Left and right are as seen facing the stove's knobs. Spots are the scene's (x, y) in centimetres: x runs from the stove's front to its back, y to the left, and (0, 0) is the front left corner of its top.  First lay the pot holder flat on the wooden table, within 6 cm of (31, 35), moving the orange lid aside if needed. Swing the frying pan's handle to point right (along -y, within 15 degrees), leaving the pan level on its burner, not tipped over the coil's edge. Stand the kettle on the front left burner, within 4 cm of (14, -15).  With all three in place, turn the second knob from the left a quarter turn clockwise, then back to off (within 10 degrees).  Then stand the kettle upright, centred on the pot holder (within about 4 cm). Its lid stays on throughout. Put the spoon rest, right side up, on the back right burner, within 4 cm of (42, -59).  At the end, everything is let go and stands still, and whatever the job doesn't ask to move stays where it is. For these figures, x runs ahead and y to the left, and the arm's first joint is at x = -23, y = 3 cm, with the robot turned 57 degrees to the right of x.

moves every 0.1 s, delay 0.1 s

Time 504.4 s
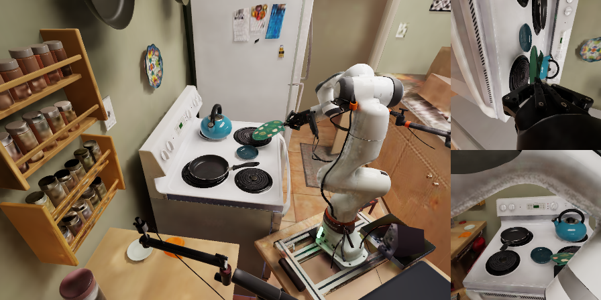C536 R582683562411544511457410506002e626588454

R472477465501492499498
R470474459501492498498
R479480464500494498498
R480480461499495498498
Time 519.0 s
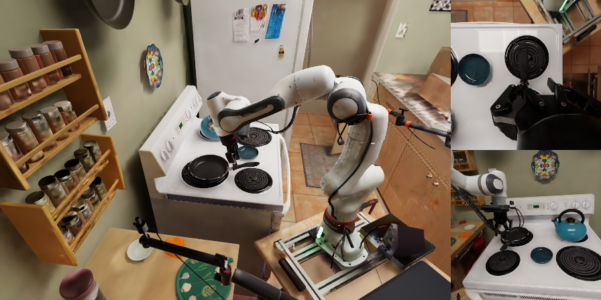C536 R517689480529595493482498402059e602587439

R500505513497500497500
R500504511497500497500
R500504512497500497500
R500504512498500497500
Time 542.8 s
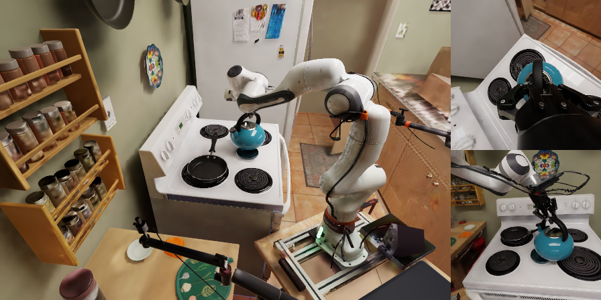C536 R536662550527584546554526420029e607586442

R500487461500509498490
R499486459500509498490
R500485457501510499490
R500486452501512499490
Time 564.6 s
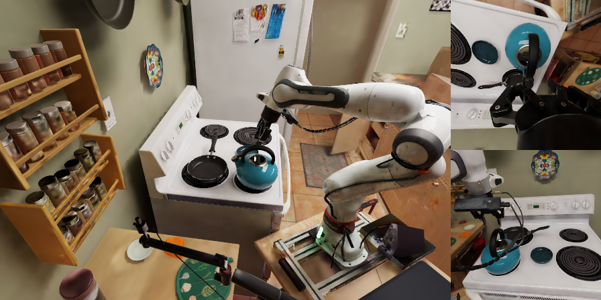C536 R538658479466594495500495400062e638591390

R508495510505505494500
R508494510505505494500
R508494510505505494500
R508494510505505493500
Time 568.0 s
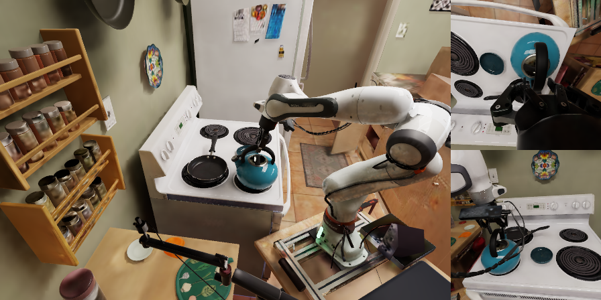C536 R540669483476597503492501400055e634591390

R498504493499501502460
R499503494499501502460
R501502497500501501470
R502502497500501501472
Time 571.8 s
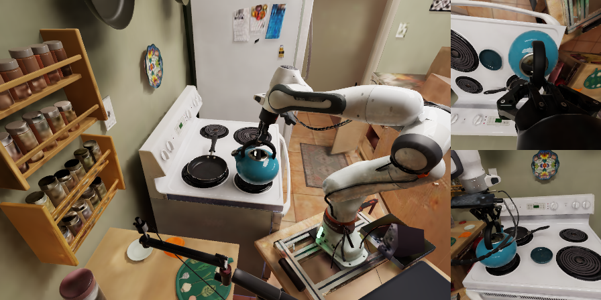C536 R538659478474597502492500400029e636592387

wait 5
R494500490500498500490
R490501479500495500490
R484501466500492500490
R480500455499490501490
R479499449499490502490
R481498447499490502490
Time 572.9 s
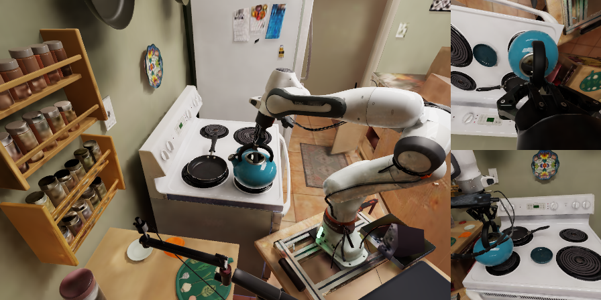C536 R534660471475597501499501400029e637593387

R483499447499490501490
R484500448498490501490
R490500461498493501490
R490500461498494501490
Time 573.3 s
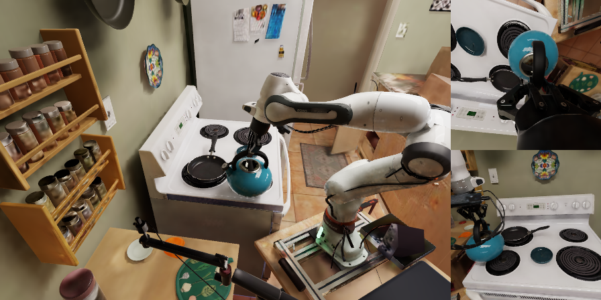C536 R527660455475597499512502401029e641594386

R489500459498493500490
R486500453498492500490
R489498461498494501490
R487496460498493501490
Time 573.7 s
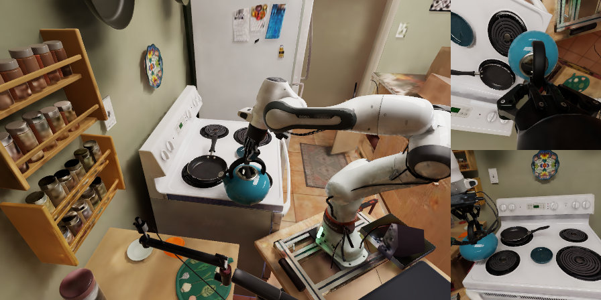C536 R523662445476597496520501402029e643594386

R484495460498493501490
R481495455498491501490
R483495463498493501490
R482495461497493501490
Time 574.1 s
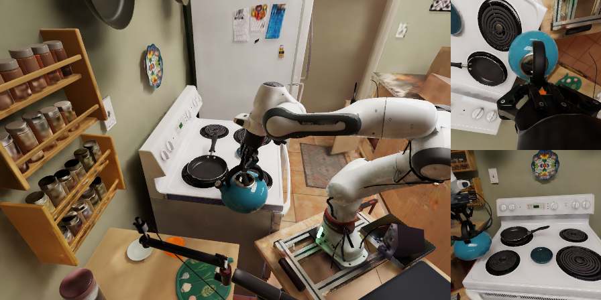C536 R520662434476597495528502404029e644595386

R480495460497492501490
R477496455497491501490
R480495463497493501490
R479495461496493501490
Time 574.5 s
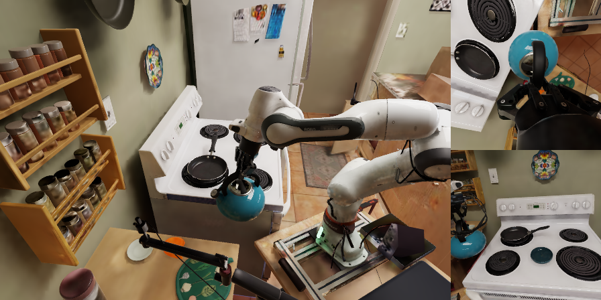C536 R516662425476597493536502407028e645594388

R478495459496492501490
R476496454496491501490
R480496462497493500490
R480496461497493500490
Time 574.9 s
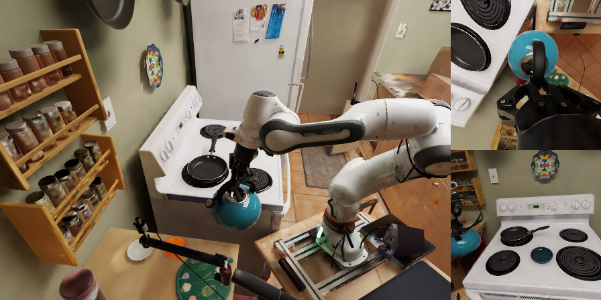C536 R511663414477597491544502410028e643593390

R479495459497492500490
R477495454497491500490
R481495462496493500490
R481495461496493500490
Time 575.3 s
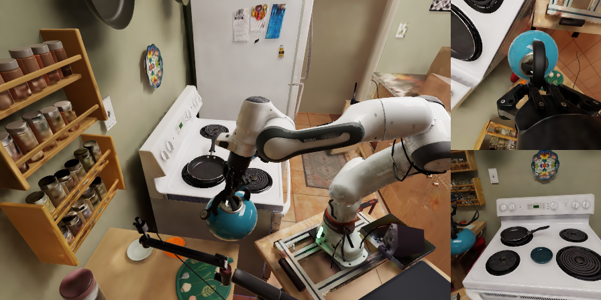C536 R506663404478597489552502414028e640591392

R480495460497493500490
R477495455497491500490
R482494463497493500490
R481494462498493500490
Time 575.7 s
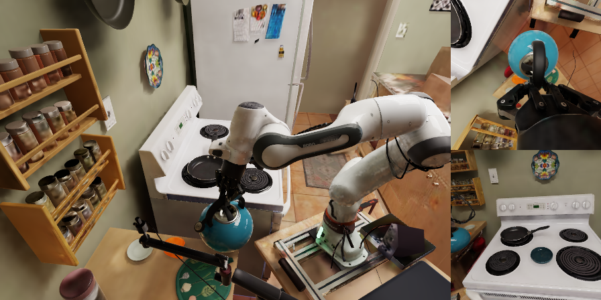C536 R501664391478597486560501420028e635589395

R480495462498492500490
R478495456498491499490
R482495465498494499490
R480494464498493499490
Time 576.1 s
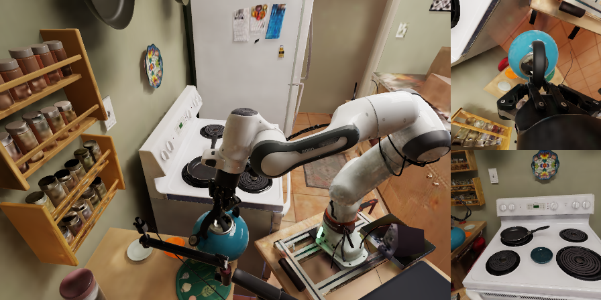C536 R497664380480597484566501425028e630587398

R478494463498493499490
R475494458499492500490
R479494466498494500490
R479494465497493499490
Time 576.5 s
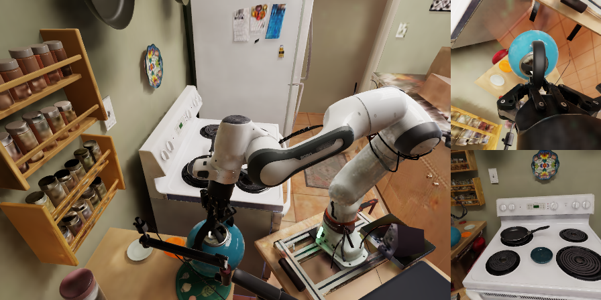C536 R492665369481597483572502431028e622586402

R479493465497493499490
R478493464498493499490
R480493468497494499490
R484498473496496499490
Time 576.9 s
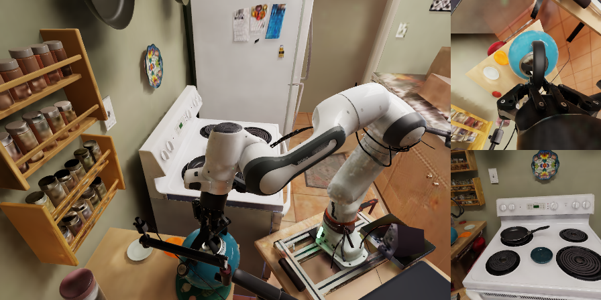C536 R489665362482597483577502436028e615585407

R487502479496498499490
R490506484497499499490
R492506485497499500490
R494502487
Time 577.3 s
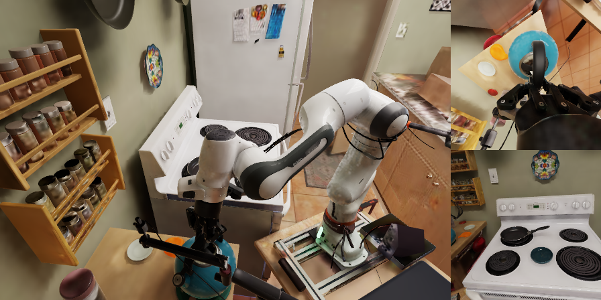C536 R486668357484597481579501438028e606585415

R495501489
R497502491
R498502492
R498504493
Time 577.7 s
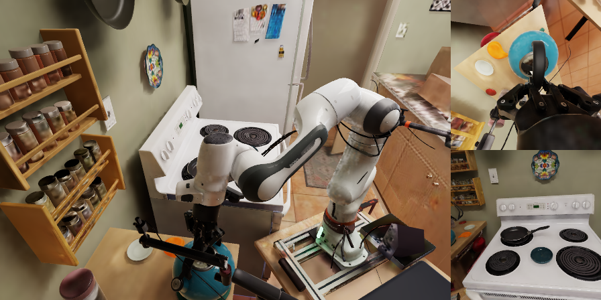C536 R485670355484596479579500439028e603586418

R499506493
R500506493
R500506494
R501506494
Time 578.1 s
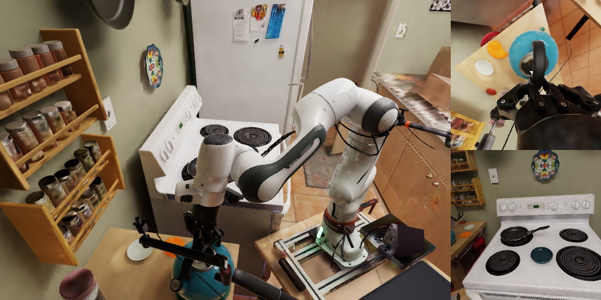C536 R484670355483596479579500439029e603586419

R501506494500500499530
R501506494500500499530
R501506494500500499530
R504507495499500498522
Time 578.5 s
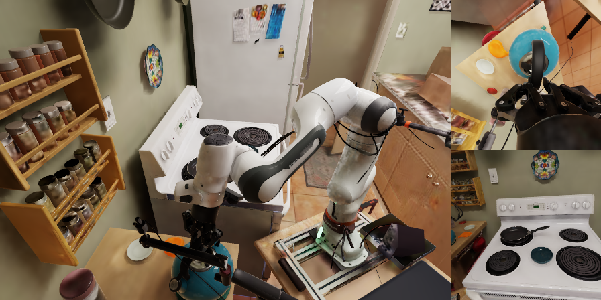C536 R483670354482596479579501438045e602586419

R505506498500500498512
R504505500
R503504502
R503503503
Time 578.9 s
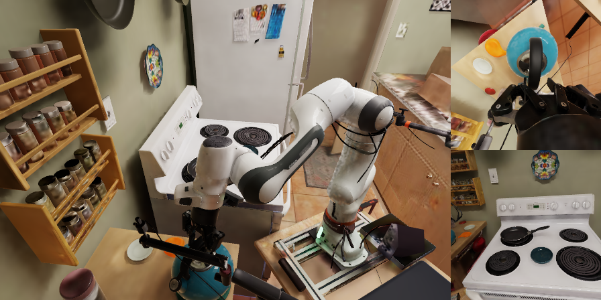C536 R484671353483596478579500438058e600586421

R502502503
R502502503
R502502502
R502501502
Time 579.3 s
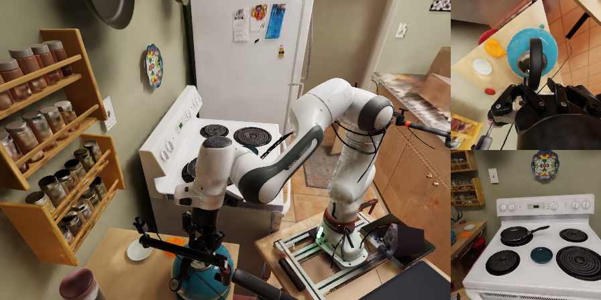C536 R484671353483596478579500438058e600586421

R502500502
R501500502
hold
hold
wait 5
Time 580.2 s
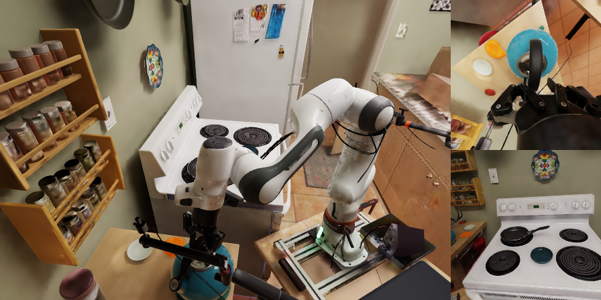C536 R484671354484596479579500438058e601586420

hold
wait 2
R502488502500502500500
R504475505501505499500
R510464522504510499500
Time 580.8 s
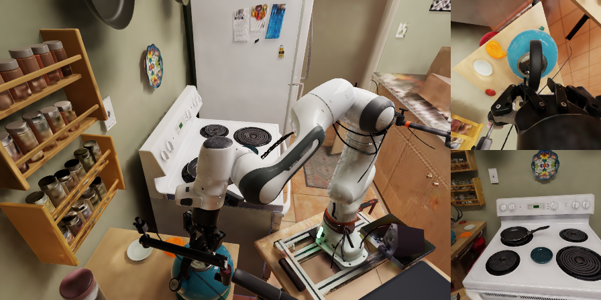C536 R485670354484597480578500437058e604586418

R514456538506513499500
R515465548507513500500
R515476550507511501500
R515489549506509501500
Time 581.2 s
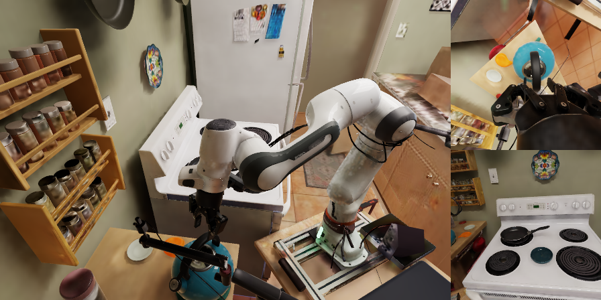C536 R488660366484598487568502426058e614585409

R513499537504506500500
R514504537503506500500
R514506538503506499500
R515507542503506499500
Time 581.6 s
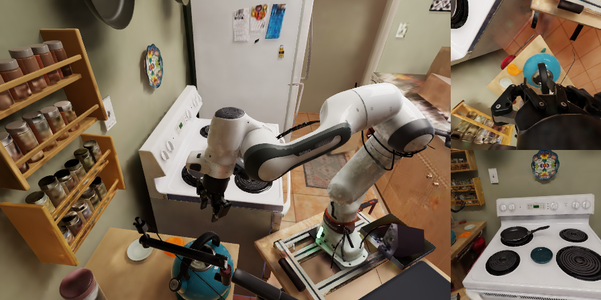C536 R491658378482598494561506421058e621586402

R513506533502504499500
R513508532502504499500
R514510534502505499500
R516512538502506498500
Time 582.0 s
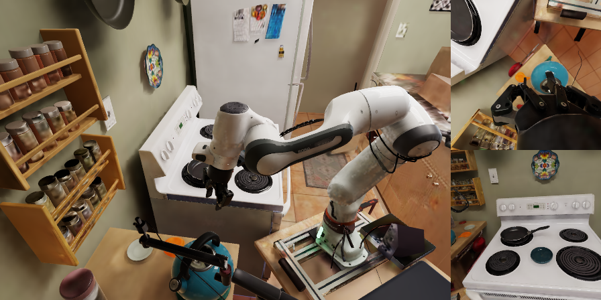C536 R494659392482598500553510416058e626587399

R513511531501505498500
R513513532501505498500
R513515534502505498500
R514518540503506498500
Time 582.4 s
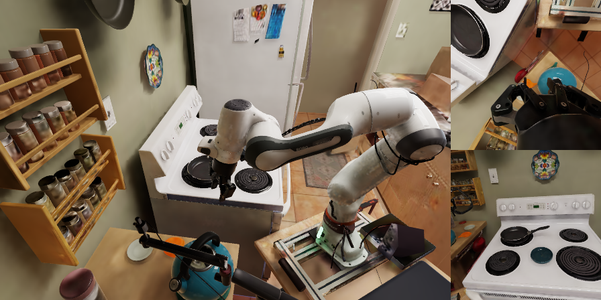C536 R498661402484599504546511412058e629587397

R511516534503505498500
R510518536503505499495
R509519539504505499495
R510521544505506499500
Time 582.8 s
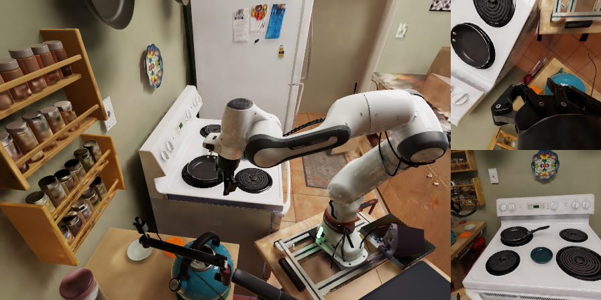C536 R502664413486599507539512409053e630588396

R506519537505505500500
R505520538505505500500
R506520539505506500500
R507522544505507500500
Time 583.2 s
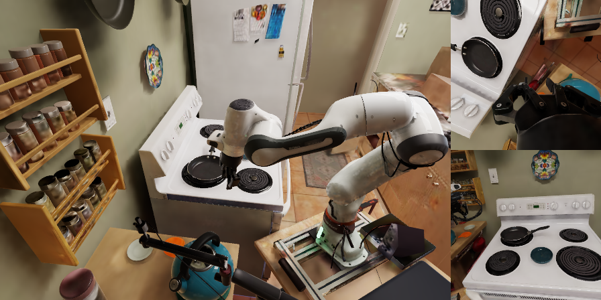C536 R505668424488599512533515407053e630588394

R505519536504506500500
R505520537504506500495
R506521539505507500495
R507522543506508500500
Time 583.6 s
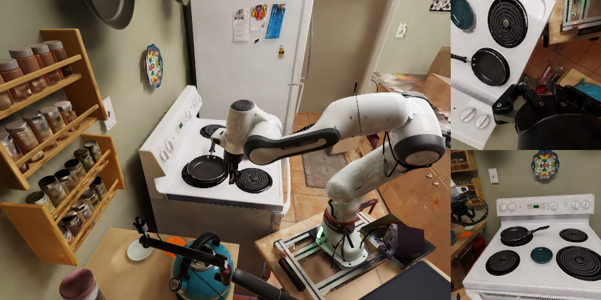C536 R508672434490598515526518405050e630589394

R505520536505507500500
R505520536505507500500
R506520538505507500500
R507522542505508499500
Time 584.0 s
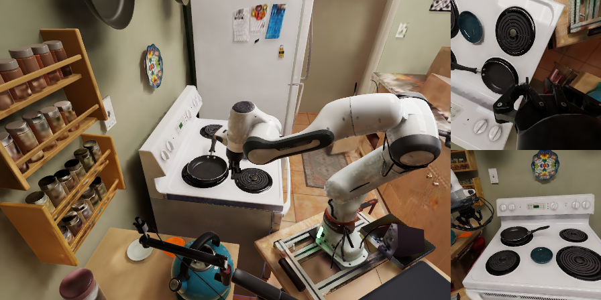C536 R511676447492597521517522404048e627589393

R505520534504506499500
R504522535504506499495
R503523536504506499495
R503526540504507499500
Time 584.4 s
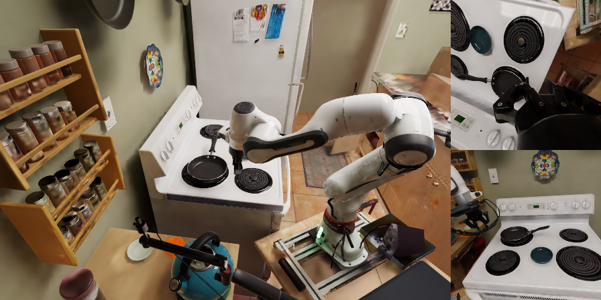C536 R515679459495596527508527404042e625588394

R500524532503505499500
R500525533502505499500
R501525534503506500500
R502526539503507500500
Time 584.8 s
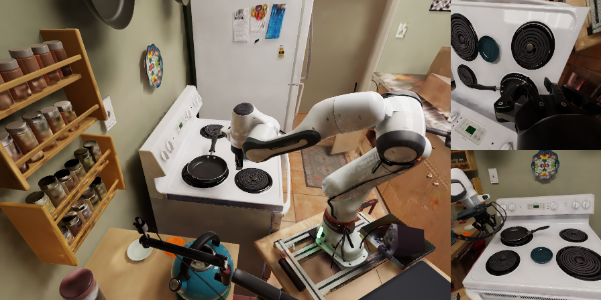C536 R518683471499595530500530405043e620588396

R500524531502505500500
R500525532502505499495
R500525533503506499495
R501526538503507499500
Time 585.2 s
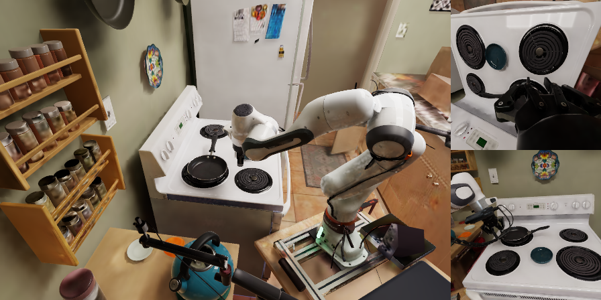C536 R522687482503594534493535406037e616587400

R498524530502505500500
R497524531501505501500
R496524533501505501500
R497524537502506501500
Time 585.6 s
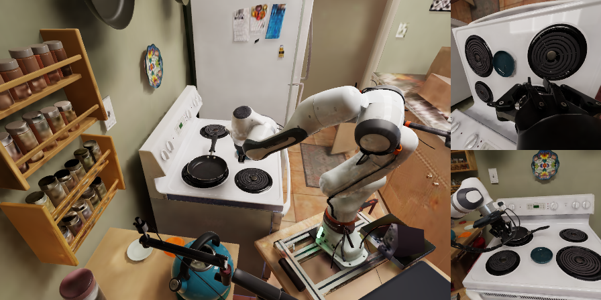C536 R526692493507592538485539409037e611586405

R494521530501505501500
R492521528500504501500
R490520526500504502500
R490519525500503502500
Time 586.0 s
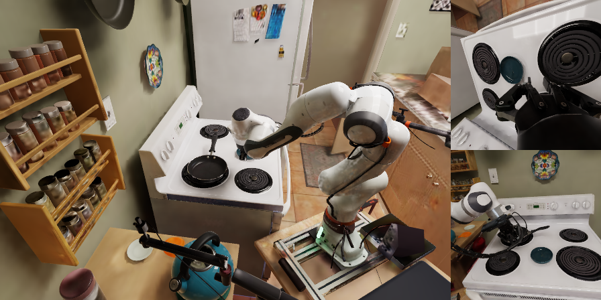C536 R529696504512590542479543412037e607586412

R489518522499503503500
R487516518498502503500
R485513511498500503500
R484511508498500503495
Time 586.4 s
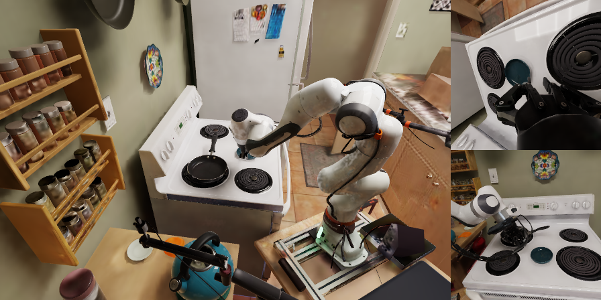C536 R531699511515589543475545414037e605585419

R485510506498499503495
R486509505498499503500
R487509505498500503500
R488509506498500503500
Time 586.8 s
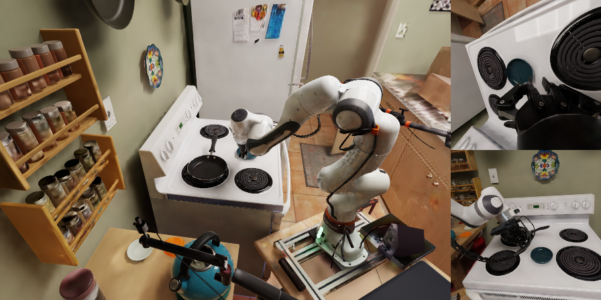C536 R531700514515589543473546415032e605585424

R488510506498500502500
R487509504498499502500
R487508500497499502500
R487506498497498502500
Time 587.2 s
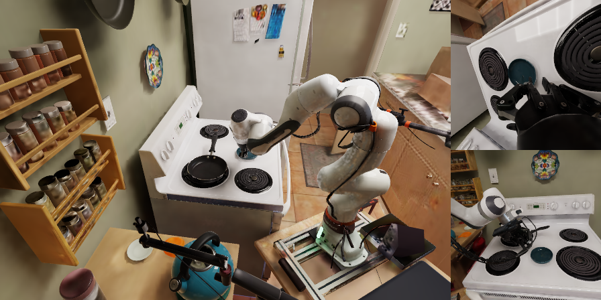C536 R531701517516589544472546416032e605585427

R487505497497498502500
R487504496497498502500
R488504496497498502500
R490504497498498501500
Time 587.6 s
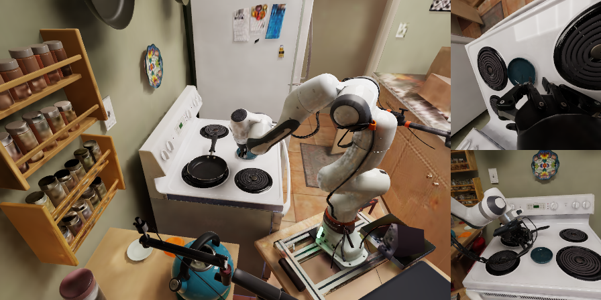C536 R530702516515589543472545416032e605585428

R493504499
R496503500
hold
hold
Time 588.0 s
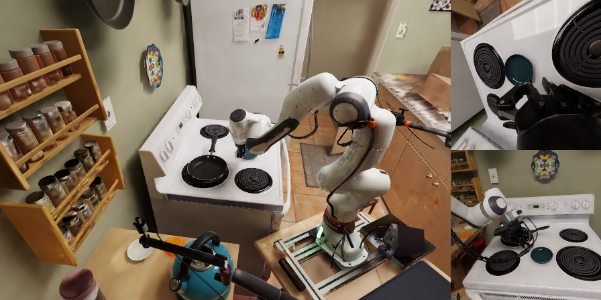C536 R528703516513590541473543414032e605585431

hold
R502498499
R502498499
R502498500
R502498500
R502498500
R502498500
R501498500
hold
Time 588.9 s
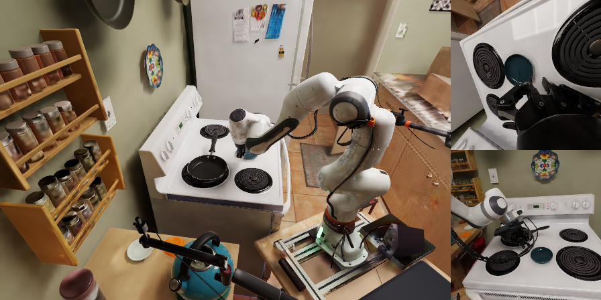C536 R528703516513590541473544414032e605585432

hold
hold
hold
R501501498
